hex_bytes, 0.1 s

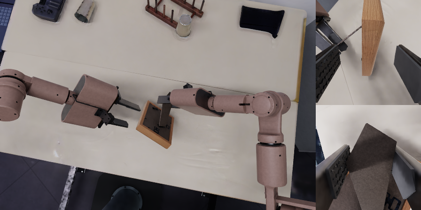R 24 765 144, -67 72 16, 71 69 -16, 44. L -92 712 91, 75 64 -17, -57 50 -65, 63. Camera 895, -1 99 17, 100 1 0

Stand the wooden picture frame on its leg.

7EF7FB8068207DB7F3FFF8027FC807800800800388
